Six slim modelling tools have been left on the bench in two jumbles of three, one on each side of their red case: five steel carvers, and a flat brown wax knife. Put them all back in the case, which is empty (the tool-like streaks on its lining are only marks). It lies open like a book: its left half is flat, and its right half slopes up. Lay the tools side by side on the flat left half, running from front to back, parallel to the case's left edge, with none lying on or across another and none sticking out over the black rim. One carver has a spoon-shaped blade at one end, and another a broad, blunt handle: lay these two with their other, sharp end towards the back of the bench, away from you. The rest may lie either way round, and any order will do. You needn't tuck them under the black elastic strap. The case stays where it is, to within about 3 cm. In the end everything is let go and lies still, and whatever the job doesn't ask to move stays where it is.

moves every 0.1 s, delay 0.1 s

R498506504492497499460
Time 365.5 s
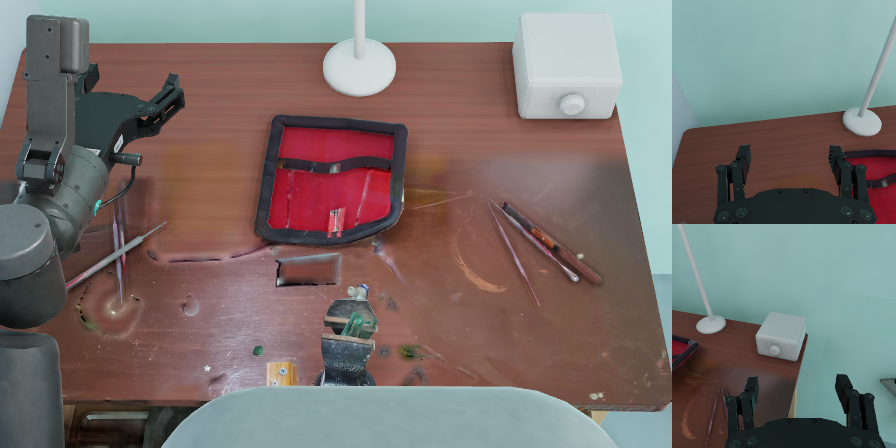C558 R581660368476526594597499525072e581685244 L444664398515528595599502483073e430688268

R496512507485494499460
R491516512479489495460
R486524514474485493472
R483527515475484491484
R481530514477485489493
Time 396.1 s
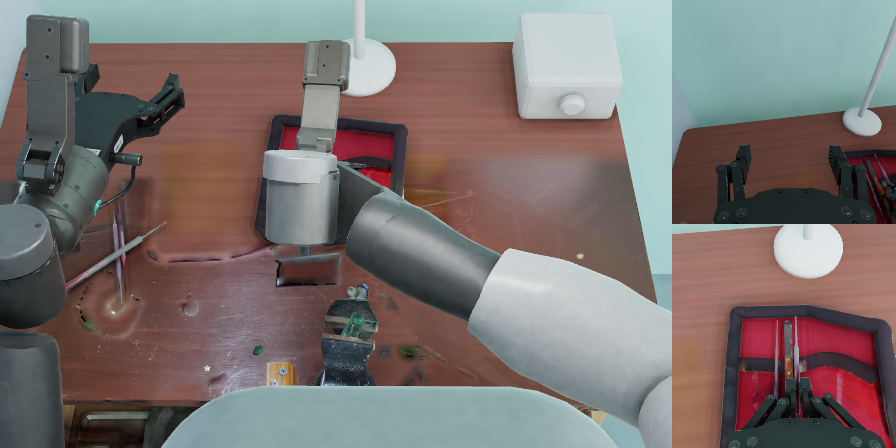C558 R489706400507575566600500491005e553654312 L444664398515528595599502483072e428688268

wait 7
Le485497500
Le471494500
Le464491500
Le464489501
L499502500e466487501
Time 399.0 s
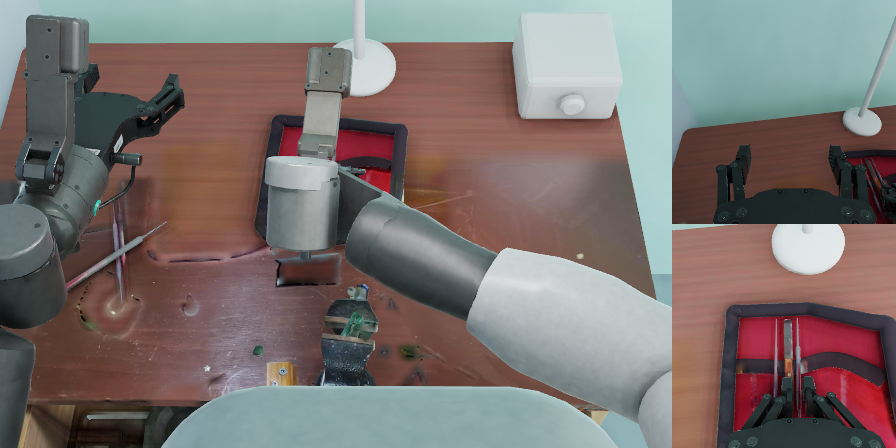C558 R489709401507574567599501490010e553653313 L444664398515528595599502483072e412682270

hold
R500495500 L507506509494505500460
R500489500 L514512517488510499460
R508480502 L519516528482513501460
R516475503 L523521534478515504476
R533473507501500500529 L522522536476513507487
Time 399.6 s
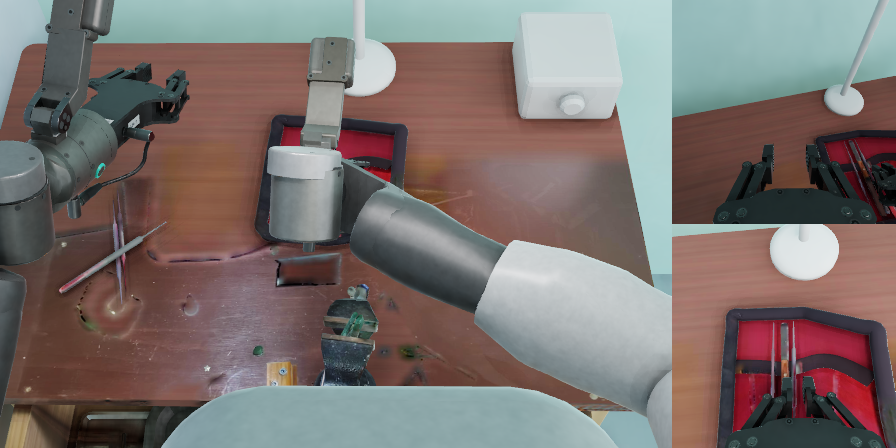C558 R493703401507575566599500490010e558651313 L453673407532551580594496465022e410672286

R543473508501499501529e542487501 L520525535475510510500
R554475510501500500521e547486497 L518525528476507512500e503431562
R556475511501500500505 L514524522477505513500e507421555
R554478509 L498525514480502517500
R553477509 L494523507481500517500
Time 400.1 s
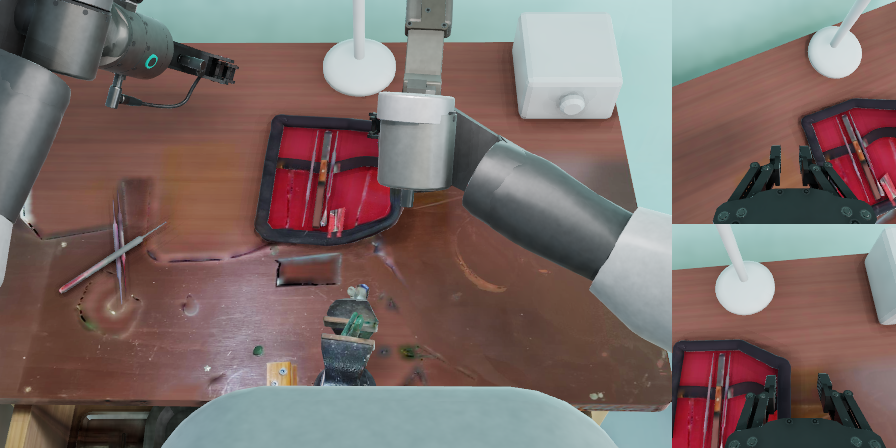C558 R515693405507575566600500490039e575646312 L461686417530582549589493456017e413646312

R545480507 L488521496482500516500
R540482506 L481518489484500516500
R530486504 L470517479486502516500
R525488504 L468516471486504514500
R511493502 L459514461487508513500
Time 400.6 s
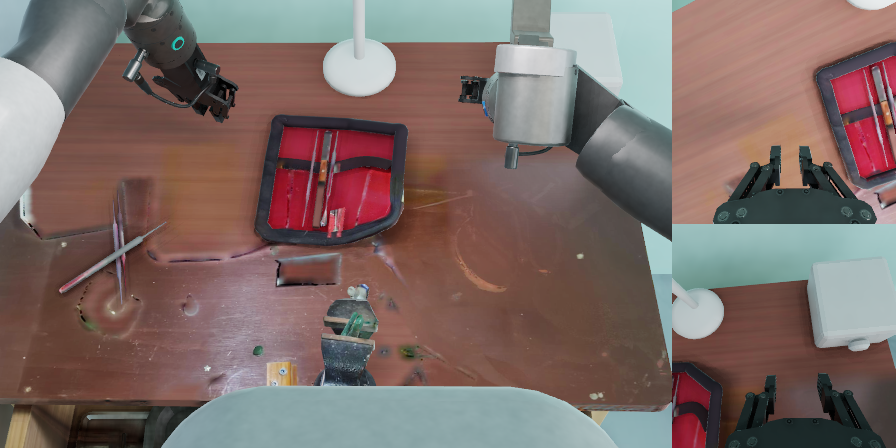C558 R536685409507574567599500490039e589641308 L456697410511598519589499454017e424620323

R504496501 L457513454487512511500
R498498500e502492501 L457512449488516507500
Re502491502 L461510449489519505500
L466508454490519504500e476477488
L471508461491518503500e482482490
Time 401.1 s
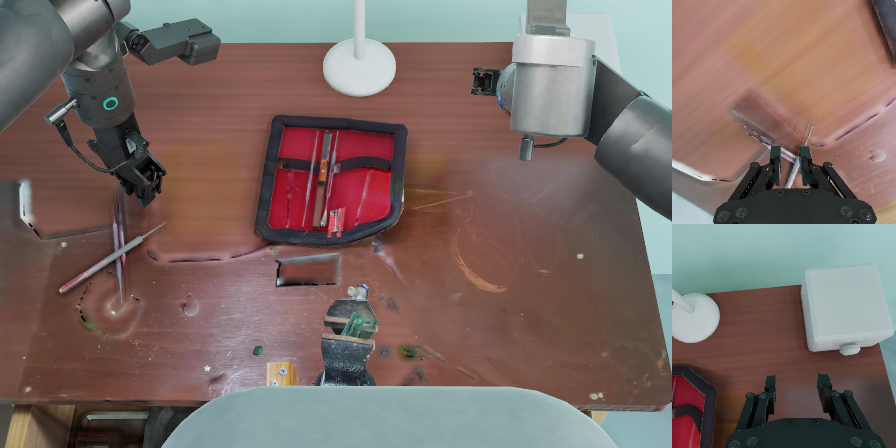C558 R538684409506574567599501490039e591638308 L437704387499600497574498433017e414610319

L477510471494514502500
L484512478495511501500
L493507488497506500500
Re502494501 L498502495
Re502494501
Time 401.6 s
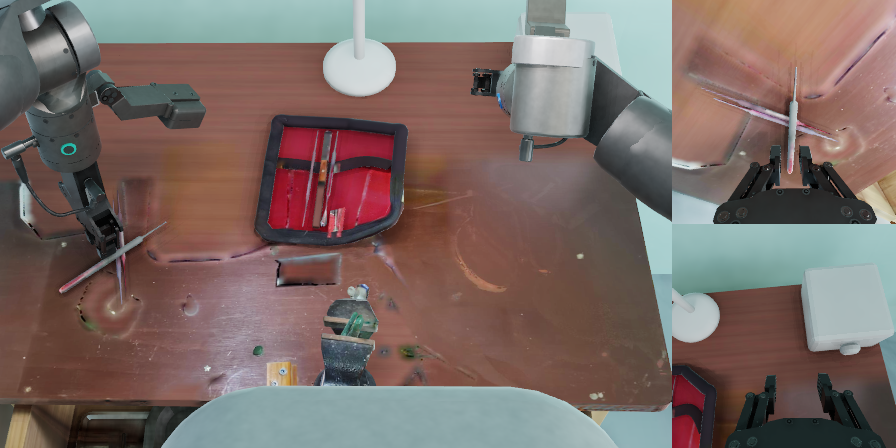C558 R538684409506574567599501490039e591638308 L428708376496599489560494420017e409606316

hold
hold
hold
L499502498498500500500
L498503496497500499500
L496505495496501499500
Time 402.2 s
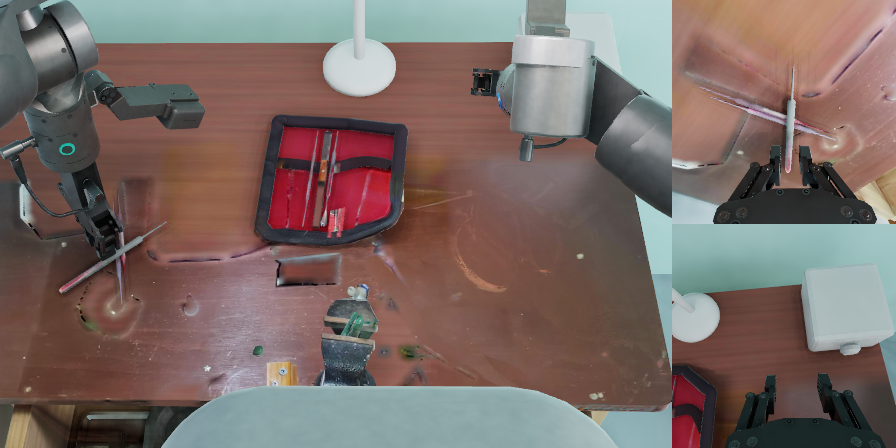C558 R538684409506574567599501490039e591637308 L429708375497599487560492420017e409606316

L496505494496501499500
L497507496e495511500
L499508498e494513499
L502507498
L501507499
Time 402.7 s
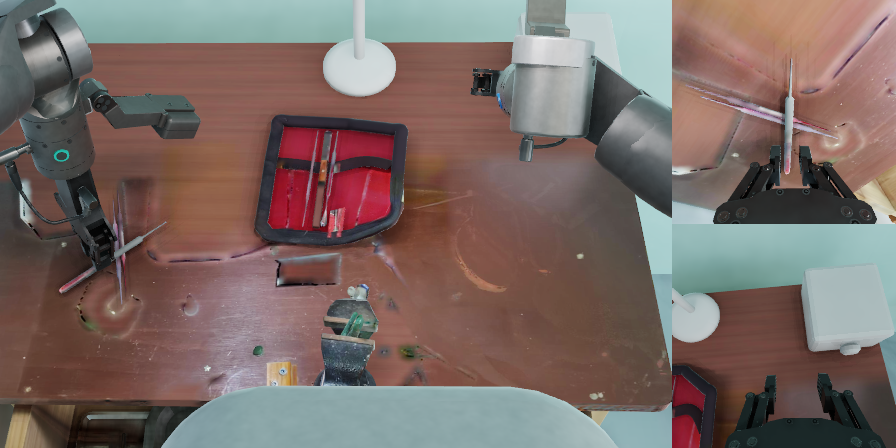C558 R538684409506574567599501490039e591637308 L427710373498599484559488420017e408609316

L499508500
L500507500
L501506500
L502507500
L501508500
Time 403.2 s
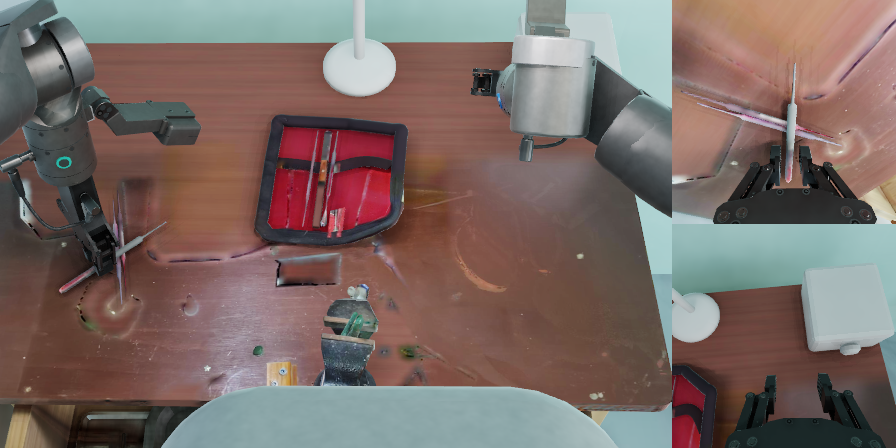C558 R538684409506574567599501490039e591637308 L427713373498599484559488420017e408611317

L501508499
L501508499
L500500500
L500500500500500500500
L500500500
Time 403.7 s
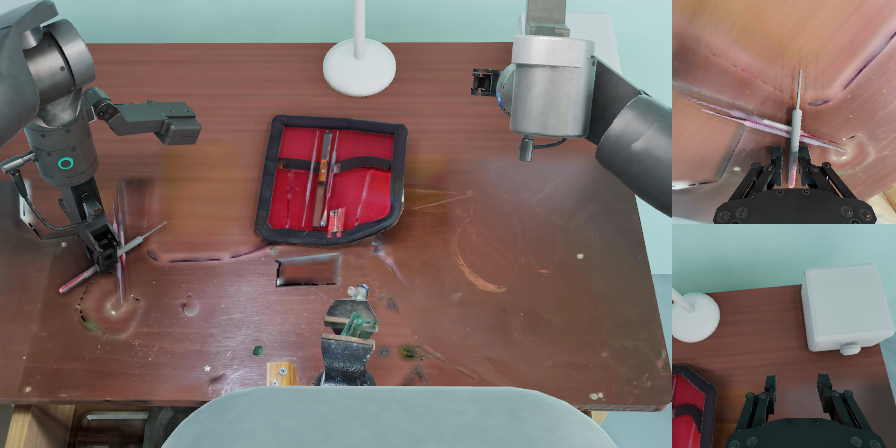C558 R538684409506574567599501490039e591637308 L427714374498599484559488420016e409612317

hold
L500502499
L500504499
L500503499500500500483
L500503498499500500483
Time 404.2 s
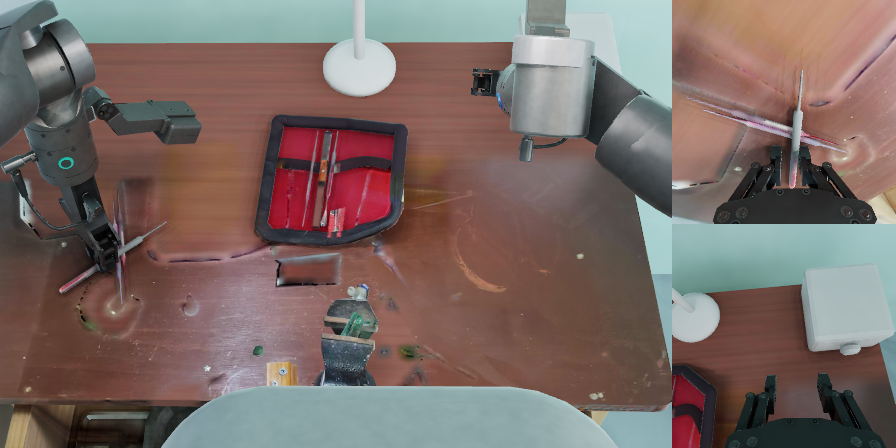C558 R538684409506574567599501490039e591637308 L427714374498599485560489421008e408612317

L500502498499500500492
L500502499500500500494
L500502499500500500494
L500502499500500500494
L500502499
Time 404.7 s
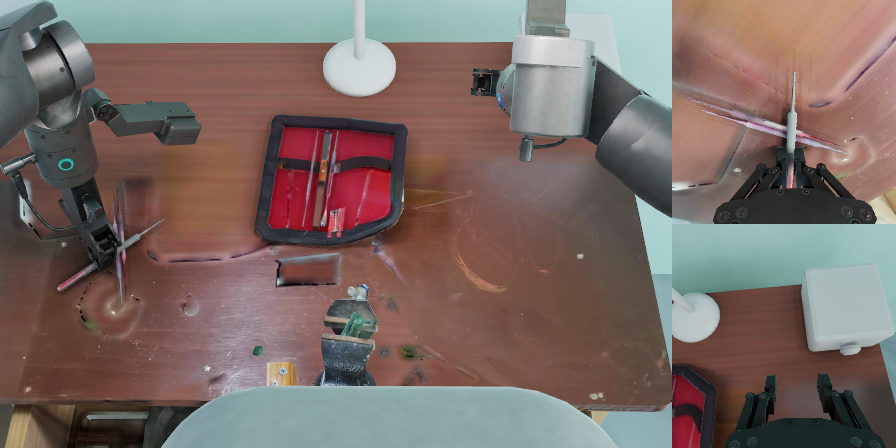C558 R538684409506574567599501490039e591637308 L427714374498599485560489421006e408612317

L500502499
L500502499
L500502499
L500502499
L500502499
L500502499
L500502499
L500489496499501501494
L500477494
L509475506502499500494
L518480517504497499494
L534487526508493495494
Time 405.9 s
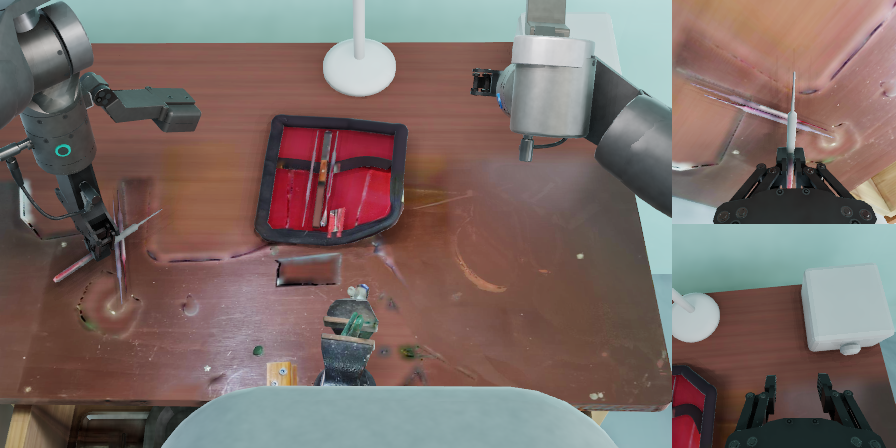C558 R538684409506574567599501490039e591637308 L429708375498599485561489421006e408609316

L544490533511490491494
L550495530511488489494
L551497528511486488494
L550499521509485489494
L546501516507484490494
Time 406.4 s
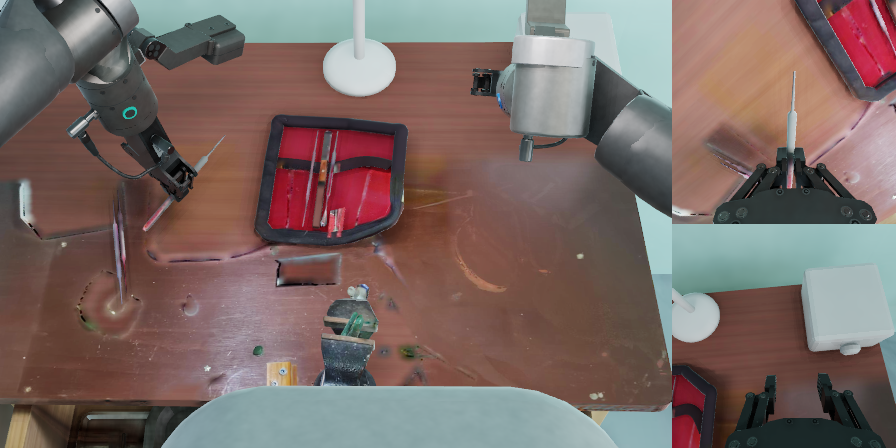C558 R538684409506574567599501490039e591637308 L453703392515598509577494437006e410617318

L544502510504483491494
L542503508502483493494e513516505
L542504504498483494494e523505509
L535504505495481497494
L529506503492482498494
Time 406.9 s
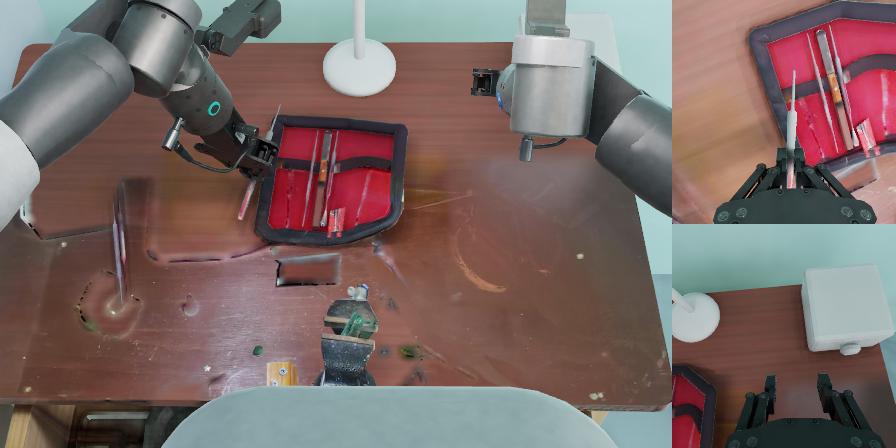C558 R538684409506574567599501490039e591637308 L473704397522596516593485466006e417626320

L526508500490485499494
L517511500491489499494
L511513499492492500494
L504510499495496500494
L503504500
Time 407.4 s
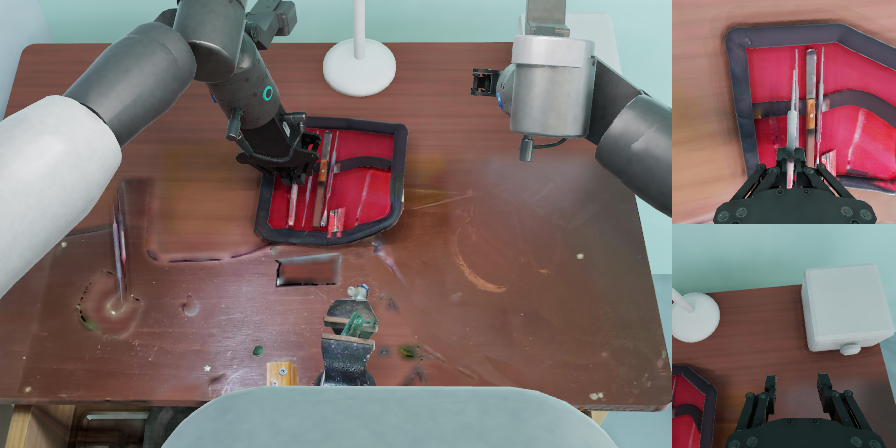C558 R538684409506574567599501490039e591637308 L481709396522597506597479485006e430628324

hold
hold
hold
L501504501501501500494
L500507503501502501494
L500507502
